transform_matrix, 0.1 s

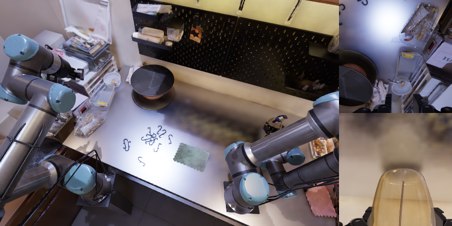R 420 -624 59, 88 -10 -47, 12 99 0, 80. L 381 419 437, 49 -2 -87, 0 100 -2, 33. Camera -192 -24 1038, 56 3 -83, 6 -100 0
right matrix: -0.467 0.116 0.877 0.420 0.058 0.993 -0.100 -0.624 -0.883 0.005 -0.470 0.059; gripper: 0.080
left matrix: -0.872 0.000 0.489 0.381 -0.008 1.000 -0.015 0.419 -0.489 -0.017 -0.872 0.437; gripper: 0.033

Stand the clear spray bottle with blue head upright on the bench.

right matrix: -0.468 0.117 0.876 0.420 0.058 0.993 -0.102 -0.624 -0.882 0.003 -0.471 0.056; gripper: 0.041
left gripper: 0.032
